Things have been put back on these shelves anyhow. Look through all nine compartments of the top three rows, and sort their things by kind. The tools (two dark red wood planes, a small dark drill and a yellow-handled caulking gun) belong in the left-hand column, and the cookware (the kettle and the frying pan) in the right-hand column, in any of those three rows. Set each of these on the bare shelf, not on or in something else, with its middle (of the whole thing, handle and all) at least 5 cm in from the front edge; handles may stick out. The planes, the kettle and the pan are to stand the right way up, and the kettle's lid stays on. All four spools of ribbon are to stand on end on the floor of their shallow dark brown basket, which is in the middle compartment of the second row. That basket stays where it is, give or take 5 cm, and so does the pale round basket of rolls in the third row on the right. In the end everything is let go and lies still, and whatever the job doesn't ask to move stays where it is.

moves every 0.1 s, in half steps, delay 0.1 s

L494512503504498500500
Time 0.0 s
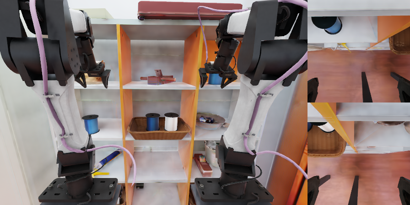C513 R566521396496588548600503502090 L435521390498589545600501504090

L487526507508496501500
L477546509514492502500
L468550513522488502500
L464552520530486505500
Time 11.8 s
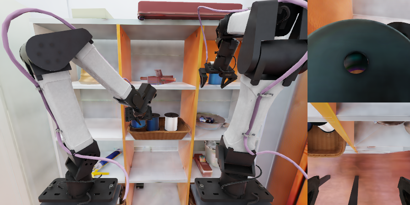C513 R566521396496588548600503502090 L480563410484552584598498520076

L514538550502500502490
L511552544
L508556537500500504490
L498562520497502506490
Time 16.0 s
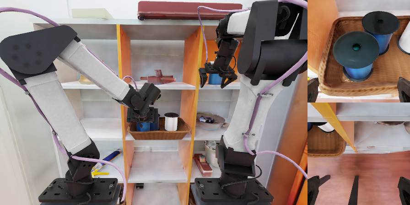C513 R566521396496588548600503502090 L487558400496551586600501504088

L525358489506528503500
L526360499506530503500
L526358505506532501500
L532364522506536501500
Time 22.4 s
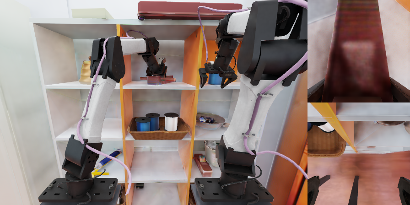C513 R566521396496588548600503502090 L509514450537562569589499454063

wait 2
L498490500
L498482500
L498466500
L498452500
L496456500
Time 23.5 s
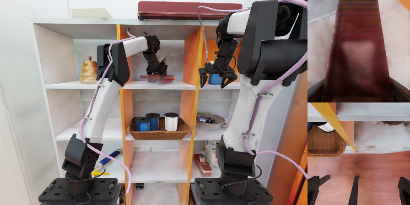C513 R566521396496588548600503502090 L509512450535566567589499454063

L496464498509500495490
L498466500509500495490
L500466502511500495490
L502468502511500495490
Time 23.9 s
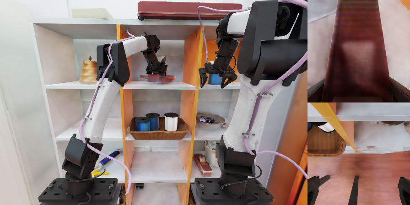C513 R566521396496588548600503502090 L509512450535566566589499455063

L502468502511500495490
L500468502509500495490
L500470502509500495490
L502470502509500495490
L504470502511502495490
L504472502509502495490
L504472504509502495490
L504472502509502495490
L504474502509500495490
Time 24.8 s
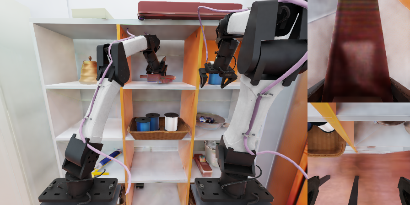C513 R566521396496588548600503502090 L509512449535566566589499455063

L504478502508500497490
L502480502506500497490
L500484502
L498488500
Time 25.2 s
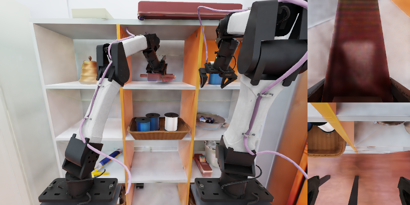C513 R566521396496588548600503502090 L509510450535564568589499455063

L500492500
L500494498
L500496500
hold
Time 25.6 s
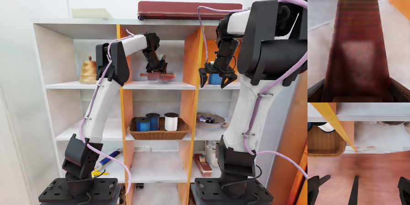C513 R566521396496588548600503502090 L509508450536563569589499455063

L500504500
L502508500
L502506500
L503510492498506500490
L504514484498510500490
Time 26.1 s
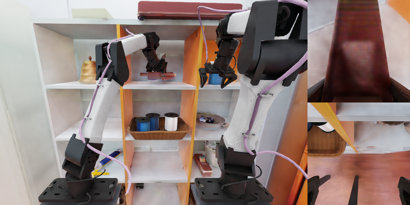C513 R566521396496588548600503502090 L509508450536563569589499455063

L503512470500514500490
L504506462502516498490
L503498458504518496490
L503492456507518495490
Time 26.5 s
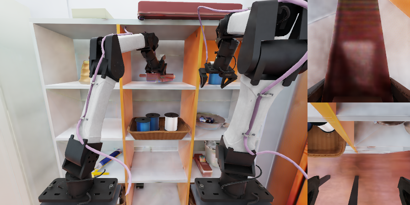C513 R566521396496588548600503502090 L508510445538564567587499451063

L502494448507522493490
L499502441505524493490
L496508429501530494490
L493510423498532496490
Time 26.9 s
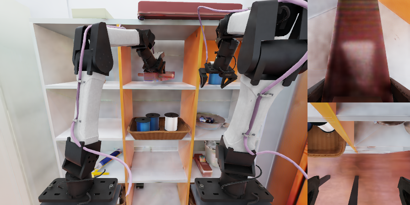C513 R566521396496588548600503502090 L507508435545561566583499444063

L496512431496530498490
L494518427492530497490
L493528423486532498490
L486542414480534500490
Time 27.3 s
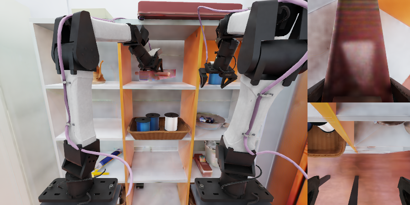C513 R566521396496588548600503502090 L503505423553558561576499435063

L488546426478530501490
L487548418474530501490
L486550412472532499490
L481552399470534497490
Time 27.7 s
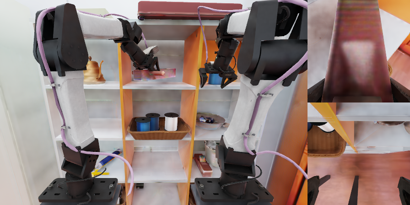C513 R566521396496588548600503502090 L499504413559559555569498428063

L486550410472532497490
L486548408472532495490
L487550406471532493490
L479554397469534490490
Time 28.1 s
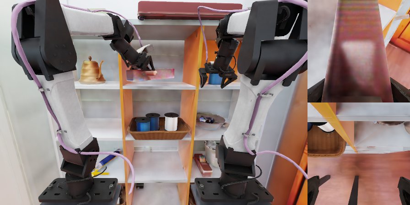C513 R566521396496588548600503502090 L493505402564559549562497422063

L486552410467530490490
L486554410467530486490
L484556408466530484490
L475560399464528482490
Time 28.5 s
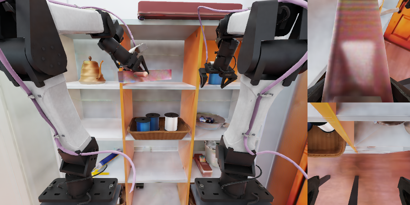C513 R566521396496588548600503502090 L487506392568559543557495418063

L490552414464524482490
L491554416464522478490
L487558416465520474490
L477566415461518471490
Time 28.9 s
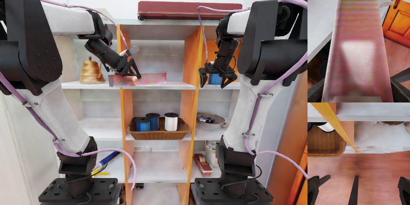C513 R566521396496588548600503502090 L479510384569560541554495416063

L473572418461510471490
L477572423464508466490
L486564428466506462490
L487560434468502460490
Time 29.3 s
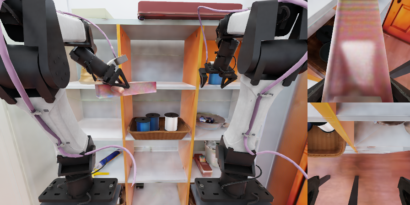C513 R566521396496588548600503502090 L468520377566562543559494419063

L491558441471498456490
L492556445473492455490
L492556451475488455490
L495552457477486453490
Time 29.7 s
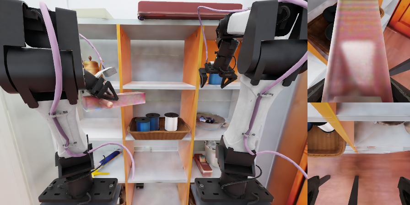C513 R566521396496588548600503502090 L457531373560565547566494425063

L492552461479484453490
L508538467479490451490
L507536477481488452490
L500540486483486452490
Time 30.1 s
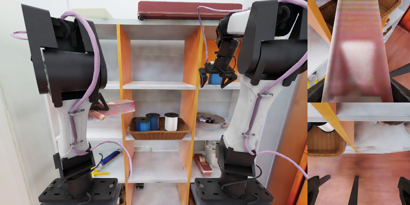C513 R566521396496588548600503502090 L448540371552566554574497432063

L489552489481480452490
L501544488484484450490
L502544496484484450490
L502544504484482448490
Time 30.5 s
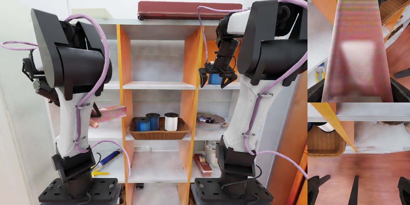C513 R566521396496588548600503502090 L438548373545566560580500440063

L495552511484478446490
L505546507484480444490
L509546513484482446490
L511548523486484446490
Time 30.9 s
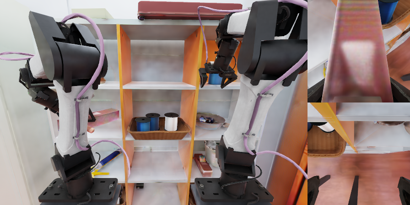C513 R566521396496588548600503502090 L429554377539566564584502447063

L511554529486486446490
L508560535486486448490
L508560539488486450490
L505560543487486452490
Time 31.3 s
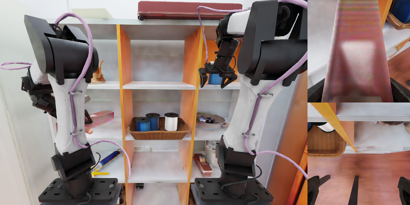C513 R566521396496588548600503502090 L421560385534566567588502453063

L522550523487490452490
L519550524487492452490
L516550532487492454490
L509558545487492456490
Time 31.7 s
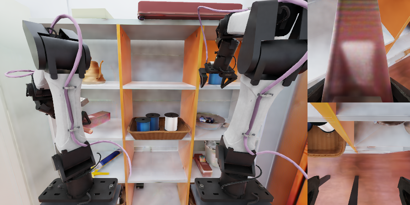C513 R566521396496588548600503502090 L415564393530565570591501459063

L514548534488494460490
L506544537490494465490
L503548543492492465490
L498558554490492465490
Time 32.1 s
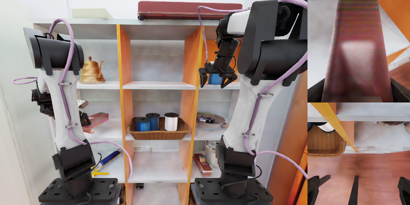C513 R566521396496588548600503502090 L410569401528564572593500464063

L512556536488494464490
L510558535488494466490
L506558539489492469490
L498566552489492469490
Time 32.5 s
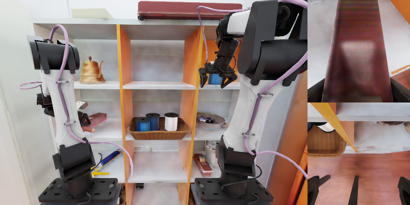C513 R566521396496588548600503502090 L404573410524563573595500469063

L508562535489494471490
L506564537489494471490
L505566541489492473490
L503570547489492473490
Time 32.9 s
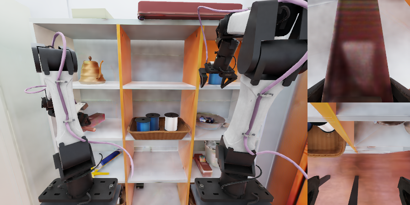C513 R566521396496588548600503502090 L399577419520563575597499475063

L500576550489490477490
L498578552489488477490
L499578548490488479490
L499576542490488479490
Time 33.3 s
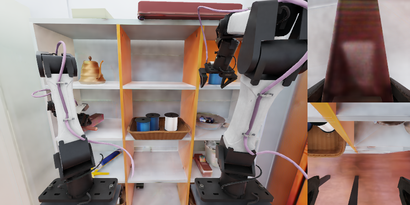C513 R566521396496588548600503502090 L394582430514562577598499482063

L507572529490490479490
L510570519490490479490
L508564503488492485490
L505560489485494488490
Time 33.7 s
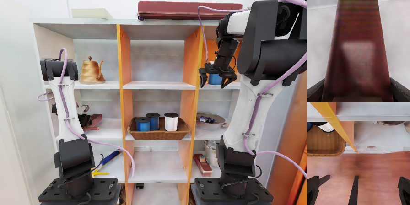C513 R566521396496588548600503502090 L391586436509562578599499489063

L517572474478498483490
L530588463473500475490
L536586464475502473490
L538582466477504473490
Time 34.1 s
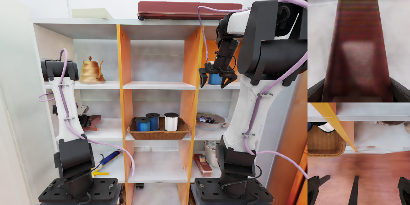C513 R566521396496588548600503502090 L389587436505564577600501493063

L538576468479504473490
L540576470479504475490
L523542491492504485524
L507506511505506494524
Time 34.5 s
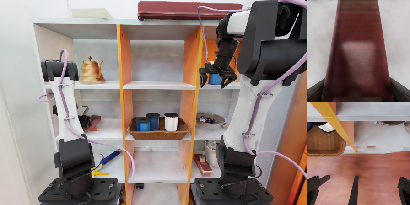C513 R566521396496588548600503502090 L390587436505564577600501493064

L505508509503504494522
L517534490491504487500
L532564469480502480500
L537578462475502475500
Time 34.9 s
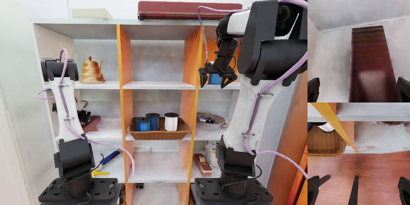C513 R566521396496588548600503502090 L386579443501553584599510492086

L537580460473502475500
L537582460472502477500
L535580460472502477500
L535578462474502477500
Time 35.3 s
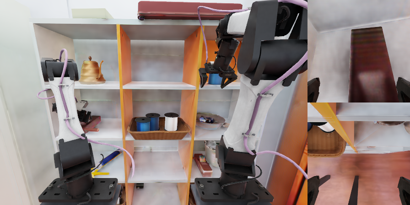C513 R566521396496588548600503502090 L386579442502553584599509492087

L530572465476500479500
L523560472480500484500
L514544479483500488500
L508526487489500493500
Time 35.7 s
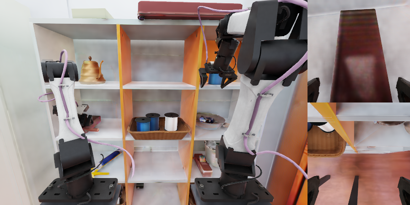C513 R566521396496588548600503502090 L389586439506560580600501491087

L503508494
hold
L498496504
L498494504
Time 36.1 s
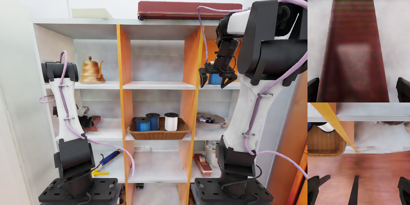C513 R566521396496588548600503502090 L391589437508563577600497491087

L496494504
L496494504
L496494504
L498494504
L498494504
L498496504
L496496504
L496496502
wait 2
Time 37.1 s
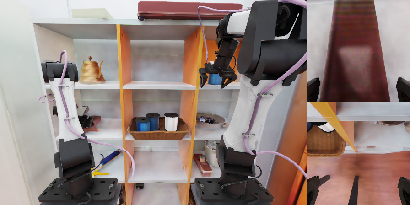C513 R566521396496588548600503502090 L390588438508562578600498491087

hold
R515488514506496501500 L499478488506502501500
R531476528512492503500 L499456478508506499500
R545460543518486504500 L498442464510508499500
R552450556524480505500 L497430451512506499500
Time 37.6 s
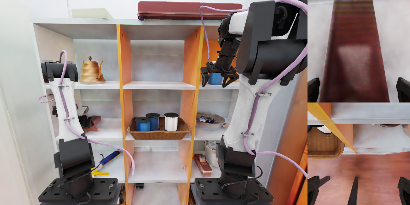C513 R569519397496587549600504502090 L390587437509562578599497490087

R538454553524478503500 L499434454512506499500
R536454552526474503500 L506442450510508499500
R536452552528472505500 L506450444510508499500
R546446560530472505500 L507450434510508499500
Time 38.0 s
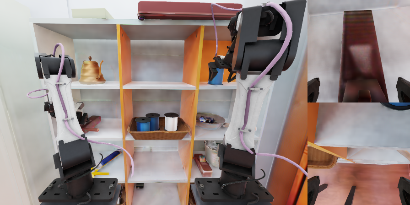C513 R578513404491581557600505508090 L388578430510558581599499489087

R531460548524476505500 L508456449508506499500
R527462547526474505500 L508454447510506501500
R529460546528472505500 L513454439512508501500
R542450553532472506500 L513456425512506501500
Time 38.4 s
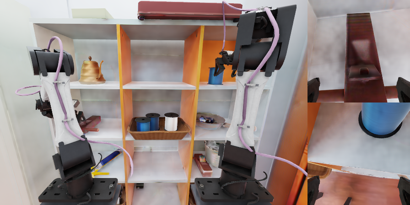C513 R586507412485574565598505517090 L386573422510555583599500488087

R530464540524478505500 L511462443510506501500
R518472534521478506500 L516464449510506501500
R513474528519478506500 L522470452510508501500
R519468530521480506500 L524474448510506501500
